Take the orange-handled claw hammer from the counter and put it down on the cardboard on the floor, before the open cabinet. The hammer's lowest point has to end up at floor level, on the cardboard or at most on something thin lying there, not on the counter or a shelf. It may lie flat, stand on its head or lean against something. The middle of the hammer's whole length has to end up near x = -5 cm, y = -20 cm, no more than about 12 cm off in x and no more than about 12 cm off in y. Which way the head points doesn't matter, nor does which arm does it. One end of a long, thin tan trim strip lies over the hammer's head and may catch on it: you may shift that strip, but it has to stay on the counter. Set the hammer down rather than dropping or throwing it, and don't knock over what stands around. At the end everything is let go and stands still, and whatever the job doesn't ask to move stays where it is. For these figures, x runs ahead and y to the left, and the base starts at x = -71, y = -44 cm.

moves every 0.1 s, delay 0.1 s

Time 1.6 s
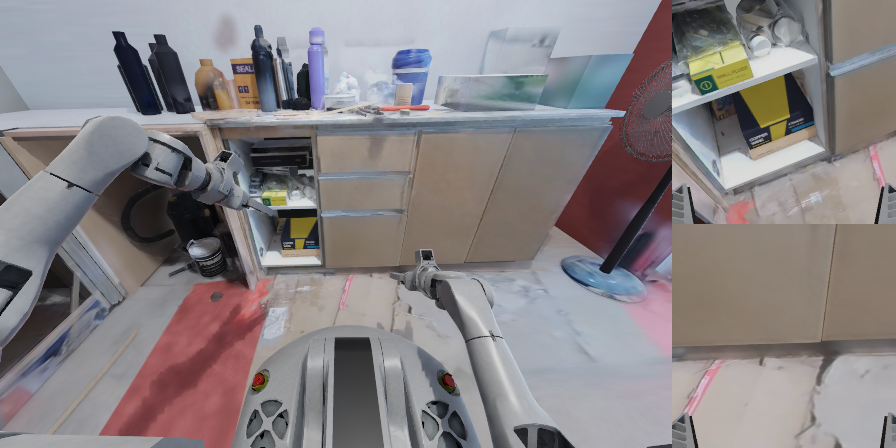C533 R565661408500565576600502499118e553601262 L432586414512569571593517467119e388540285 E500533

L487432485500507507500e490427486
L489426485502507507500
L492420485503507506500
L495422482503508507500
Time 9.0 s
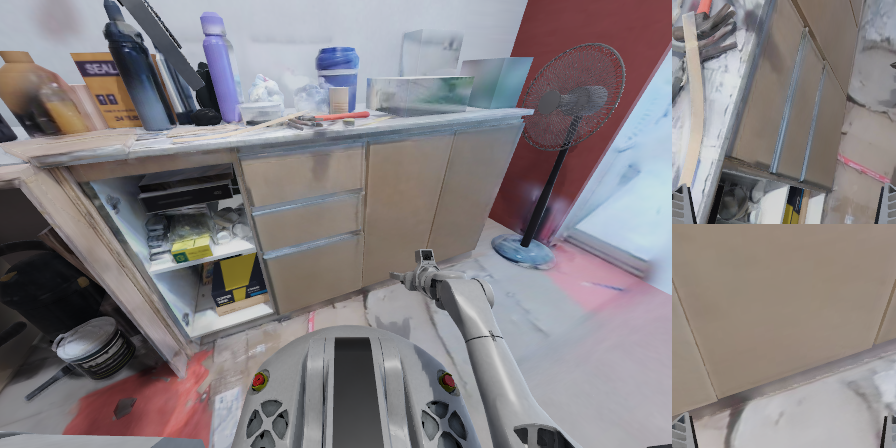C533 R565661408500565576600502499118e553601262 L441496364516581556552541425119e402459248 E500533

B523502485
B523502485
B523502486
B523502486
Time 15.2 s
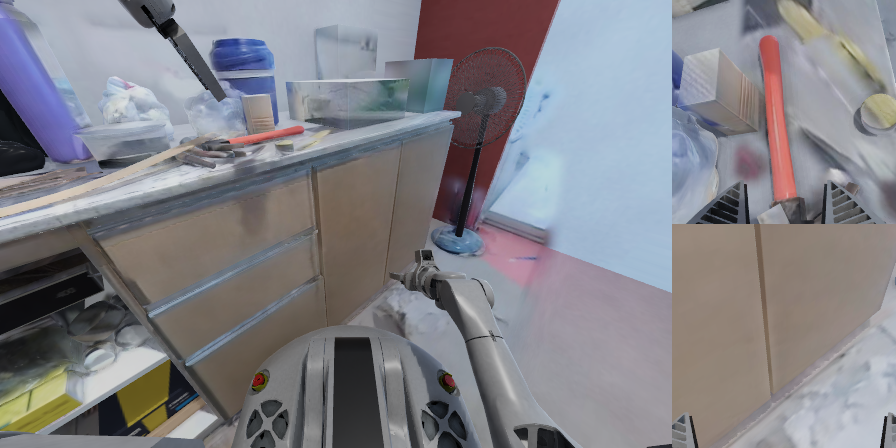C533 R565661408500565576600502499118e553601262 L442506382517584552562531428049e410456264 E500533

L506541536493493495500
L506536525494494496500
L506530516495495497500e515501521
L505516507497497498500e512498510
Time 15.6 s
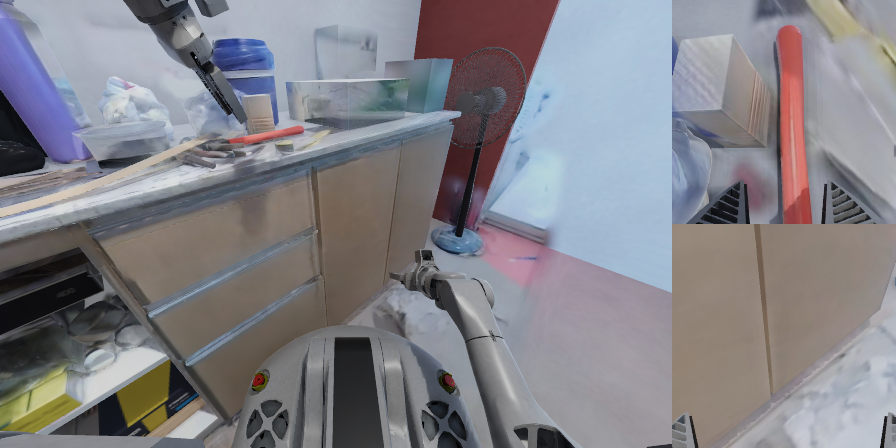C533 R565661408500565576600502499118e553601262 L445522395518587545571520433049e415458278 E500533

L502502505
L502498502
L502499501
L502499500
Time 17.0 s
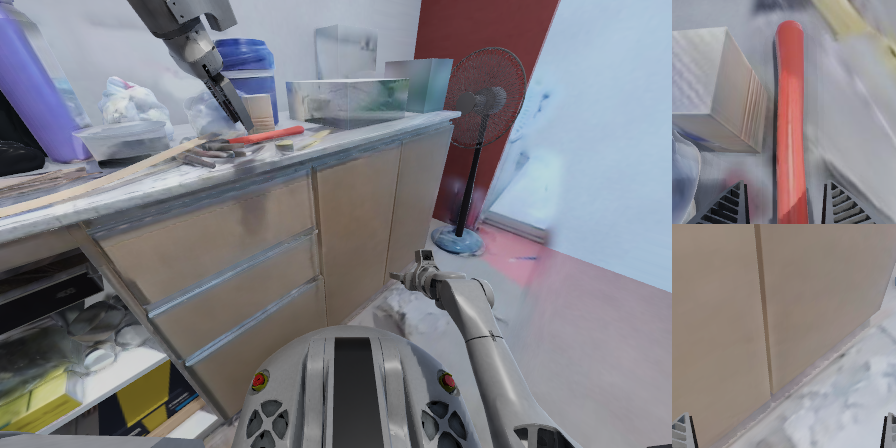C533 R565661408500565576600502499118e553601262 L446524396518587545572520433049e417457280 E500533

L500501502
L501501502
L500505501
L501506501
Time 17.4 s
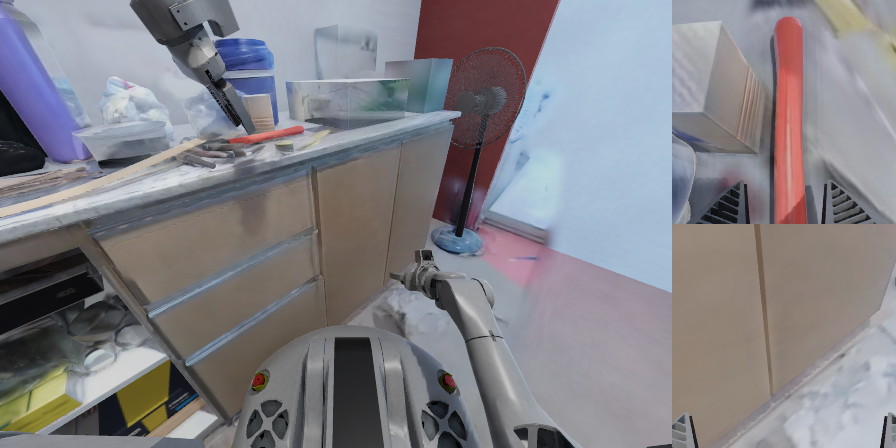C533 R565661408500565576600502499118e553601262 L447525397518587546572520433049e419456279 E500533

L501507500e507496499
L500507500e508495498
L500501501
L500502500
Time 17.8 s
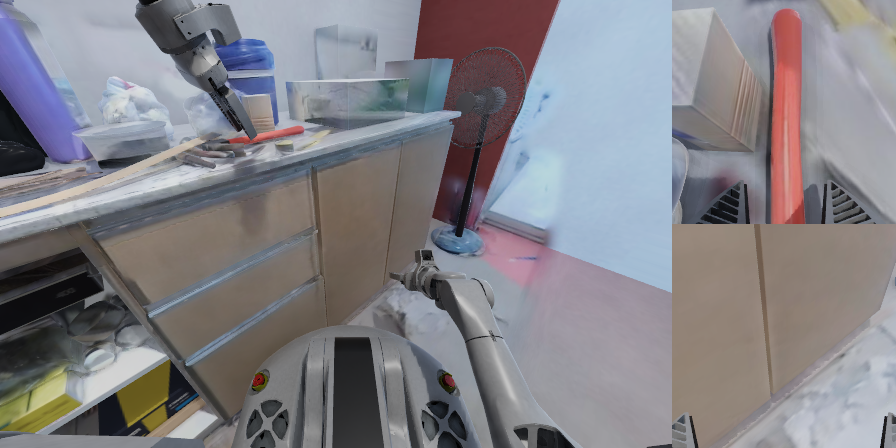C533 R565661408500565576600502499118e553601262 L447528397518587545572520433049e420456279 E500533

L499505499
L498506499
L498506499e504498499
L499506499e505497499
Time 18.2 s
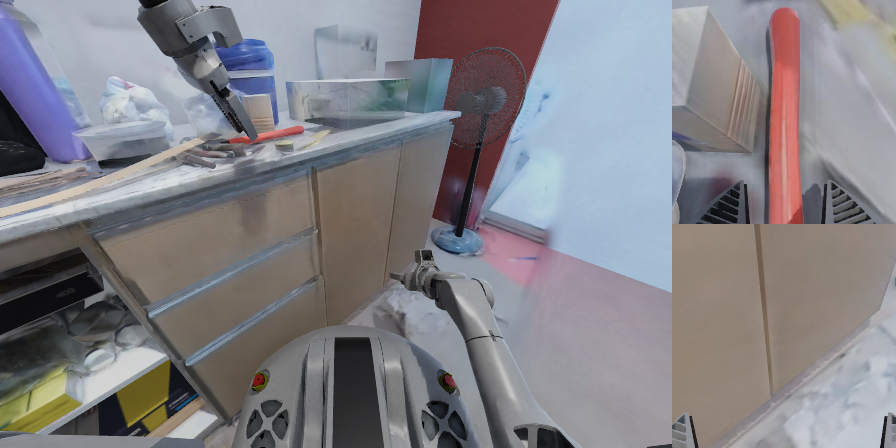C533 R565661408500565576600502499118e553601262 L447529397518587545572520433049e420456279 E500533

L500502500
L500504500
L499506500
L499506499
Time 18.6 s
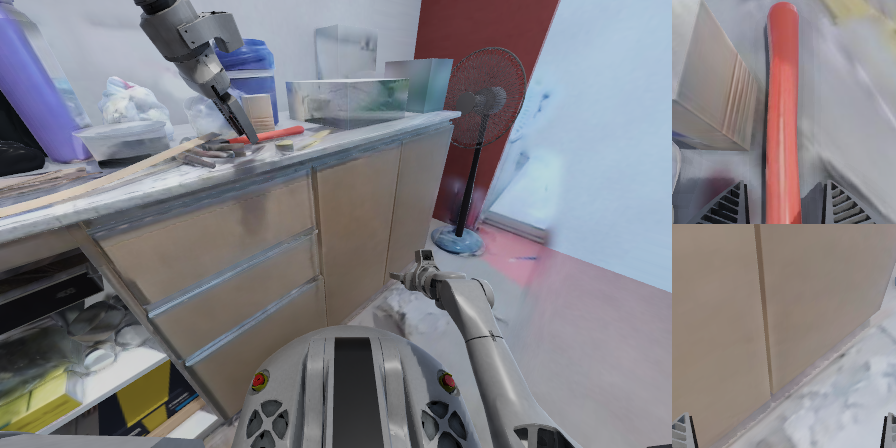C533 R565661408500565576600502499118e553601262 L447530397518587546572520433049e420455278 E500533

L499507499
L499507499e504499501
L499507499e505498500
L500500500
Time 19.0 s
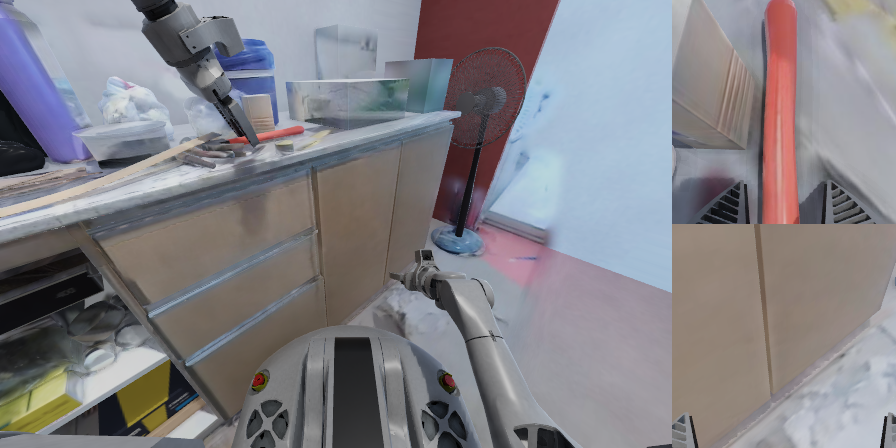C533 R565661408500565576600502499118e553601262 L447532397519587546572520433049e420455278 E500533

L500500500500500500500
L497504500
L498503500
L499502499499500500460
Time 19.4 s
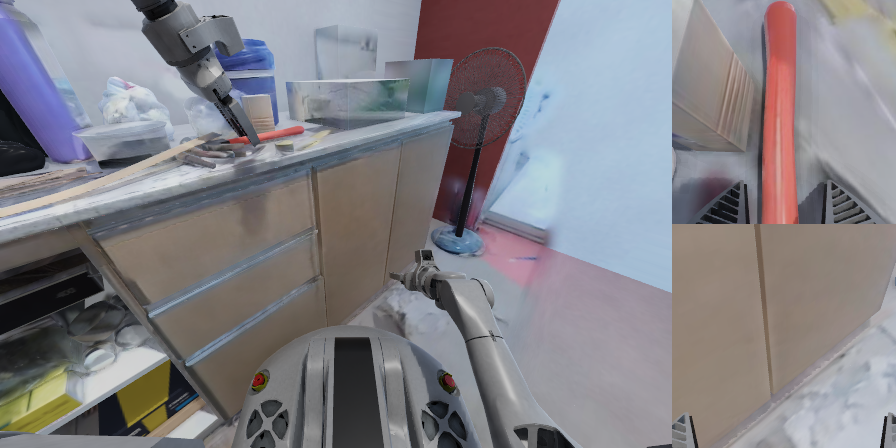C533 R565661408500565576600502499118e553601262 L448532397519587546572520433049e420455278 E500533

L499502499499500500460
L498501500500499500469
L499502499500500500477
L499502499500500500477
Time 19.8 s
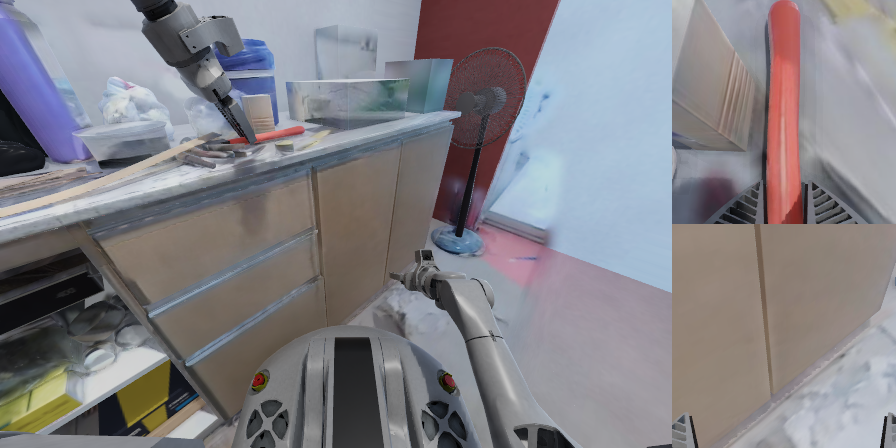C533 R565661408500565576600502499118e553601262 L448532397519587546572520433024e420455278 E500533

L500502499499500500477
L499502499
L499501499
L499502499
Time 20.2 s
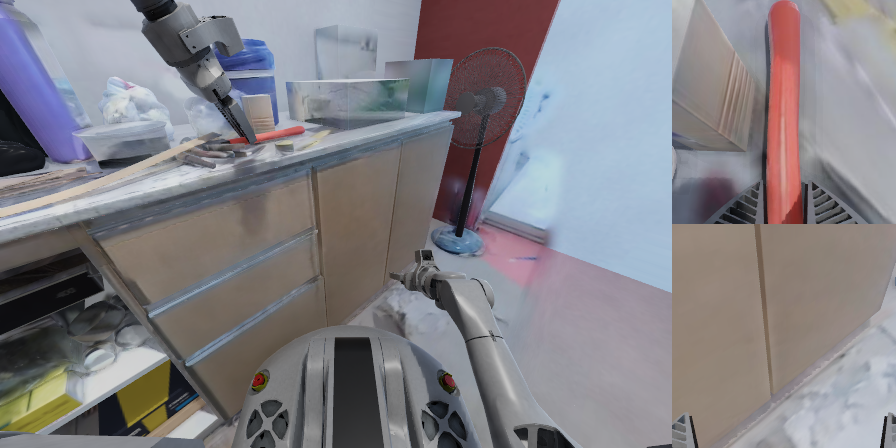C533 R565661408500565576600502499118e553601262 L448532397519587546572520433024e420455278 E500533

L499502499
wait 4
L506500504500503500490
L513500508500506500490
L519500513500508500490
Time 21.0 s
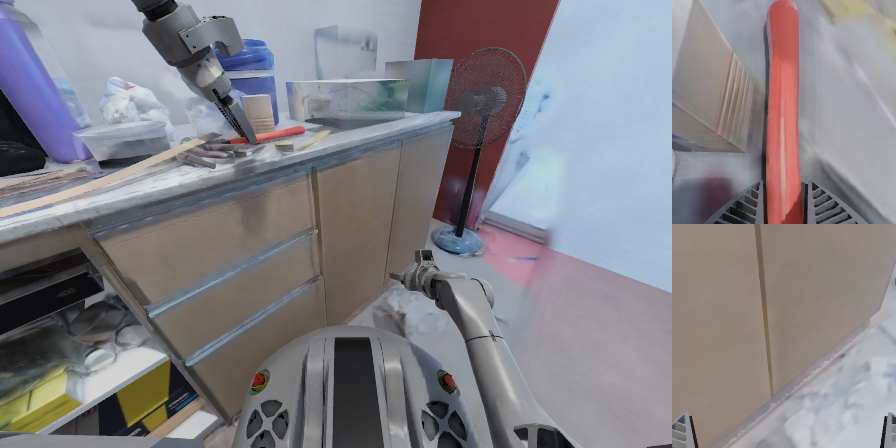C533 R565661408500565576600502499118e553601262 L448532398520587545570519432024e420456279 E500533

L522499515500510500490
L500500500500500500490 B500500500
L500500500500500500490 B500500500
L496499497
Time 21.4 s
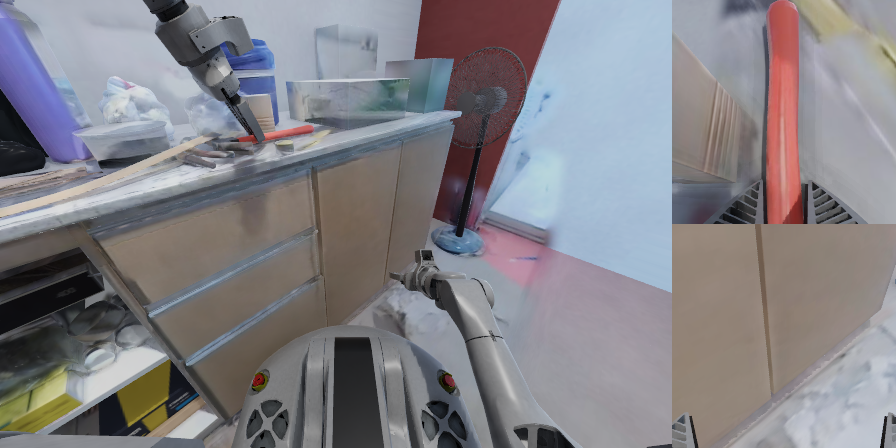C533 R565661408500565576600502499118e553601262 L451532399522587544568518429024e422456281 E500533

L501499503
L500499502
L499499502
L499499502
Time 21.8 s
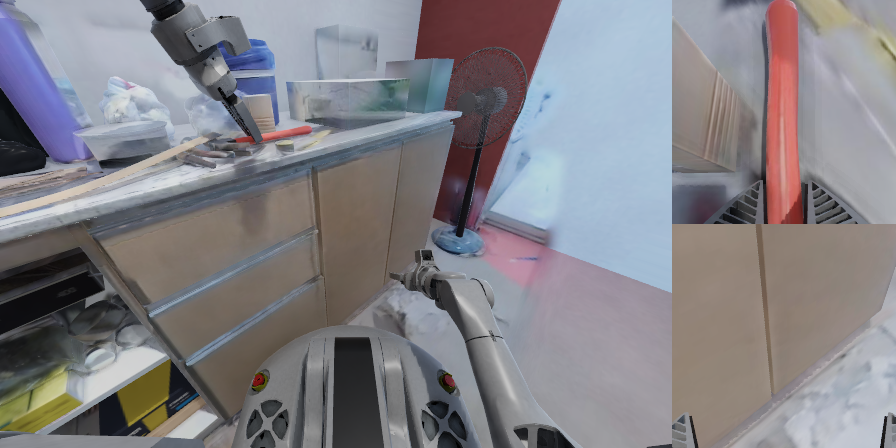C533 R565661408500565576600502499118e553601262 L451532399523587543567518428024e422456281 E500533

L499498502
L499497502
L501496503
L503495504501501500490
L505496506501503500490
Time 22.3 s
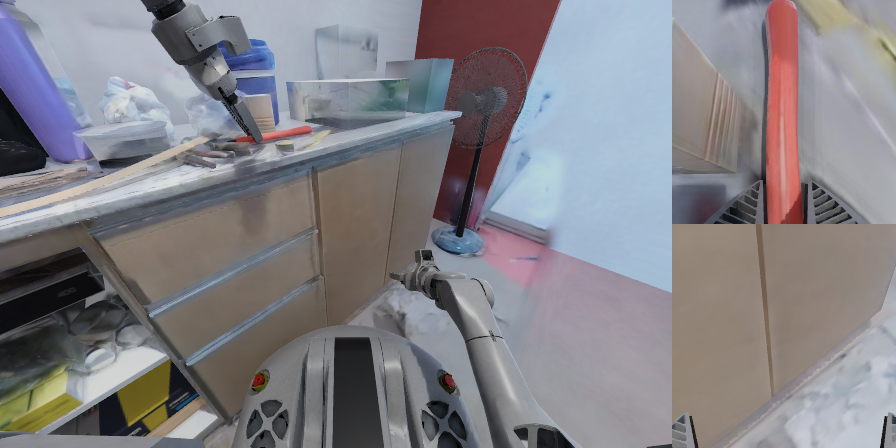C533 R565661408500565576600502499118e553601262 L451531399523587543567518428024e423456282 E500533

L507496508501504500490
L508497508501503500490
L509497508501503500490
L507497505
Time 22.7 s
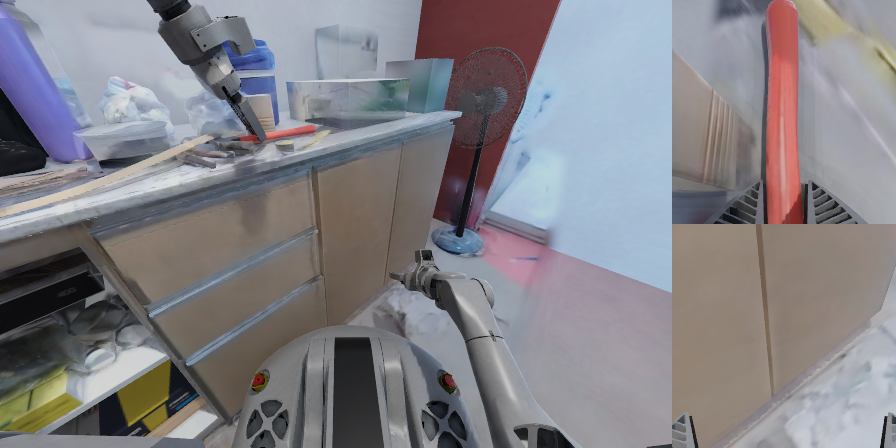C533 R565661408500565576600502499118e553601262 L454531401525587542564518425024e424456284 E500533

L506497506501503500490
L507496507501503500490
L506496506
L507497505501502500490
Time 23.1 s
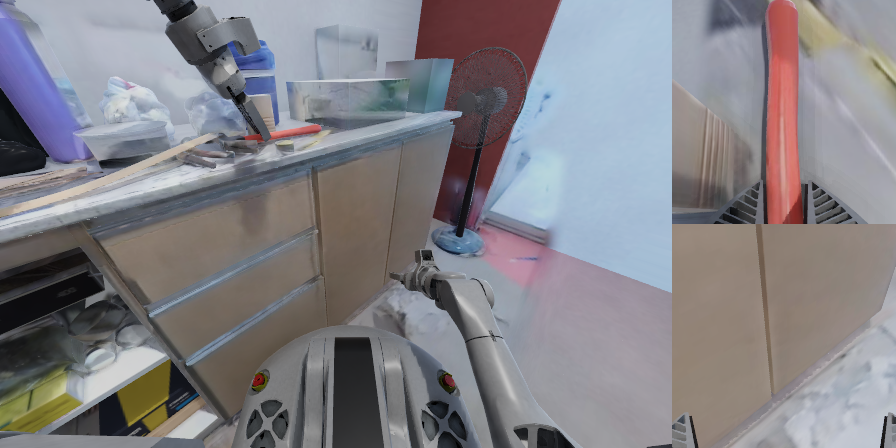C533 R565661408500565576600502499118e553601262 L456531403526587541561518423024e426457286 E500533

L508497506502503500490
L506496505
L505496506501502500490
L506496506501503501490
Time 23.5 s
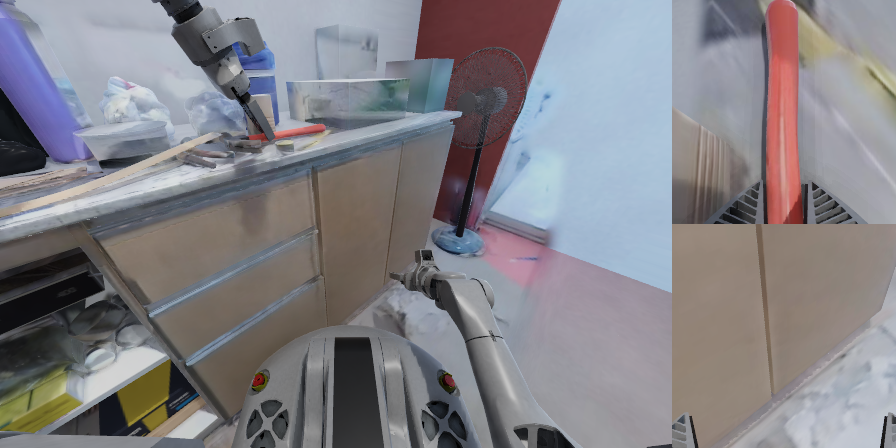C533 R565661408500565576600502499118e553601262 L458531404527587541559519422024e427457287 E500533

L507497506
L506497505501502500490
L505497505
L505496505501502500490
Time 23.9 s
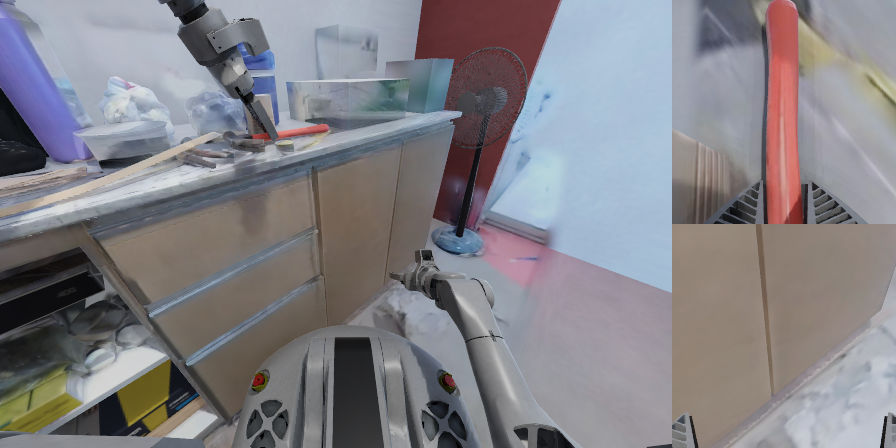C533 R565661408500565576600502499118e553601262 L460531406528587540557519420024e429458289 E500533

L506496505
L505496504501502500490
L504497503
L502496502
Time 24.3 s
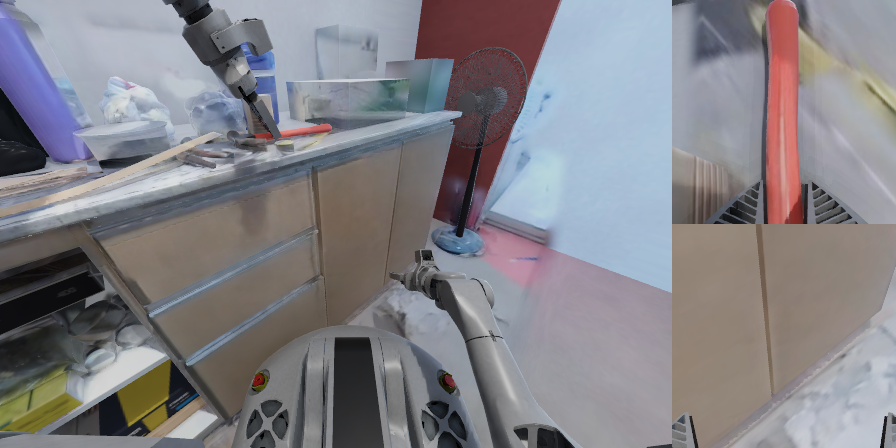C533 R565661408500565576600502499118e553601262 L461531407529587540555519419024e430458290 E500533

L501496502
L501496502
L501496502
L501497501
